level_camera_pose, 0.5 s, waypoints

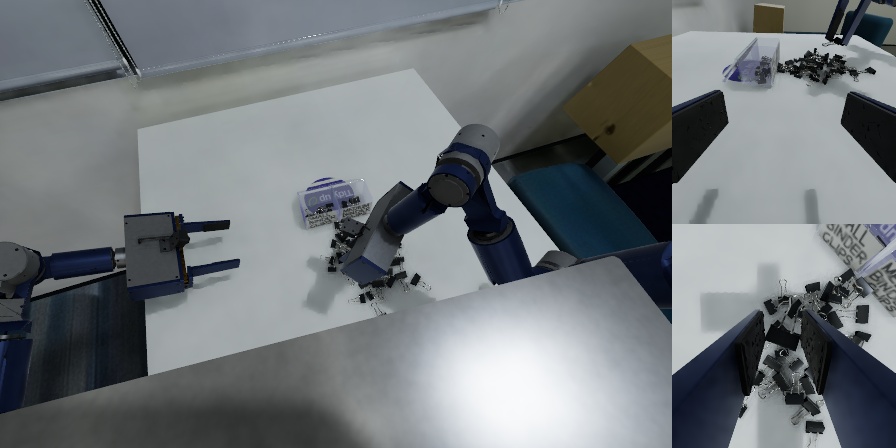R 28 567 280, -33 93 18, 46 -1 89, 27. L -219 570 302, 87 35 34, 36 0 -93, 86. Base. Head -14 58. Camera 655, 0 85 52, 100 0 0
R507642320467593518546499589027 L445642326587535534536500407086 B500500500 E500500

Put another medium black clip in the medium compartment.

R510640352495600507576499565014 E500499
